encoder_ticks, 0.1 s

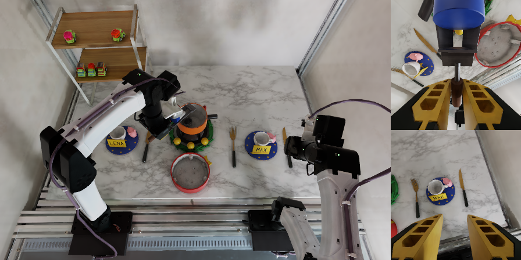R joints -12 46 50 -61 0 -1, 203 -355 198, 53 -13 -84, -23 -97 0, 37. L joints -36 103 100 -87 -1 8, 259 110 195, 0 1 -100, -70 -71 -1, 16. Camera -109 -6 850, 50 -1 -86, -1 -100 1
1906,2570,2621,1356,2048,2041,37,1638,3215,3184,1055,2036,2136,16

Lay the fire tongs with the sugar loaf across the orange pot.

1906,2570,2621,1356,2048,2041,38,1588,3358,3335,1050,2041,1898,9
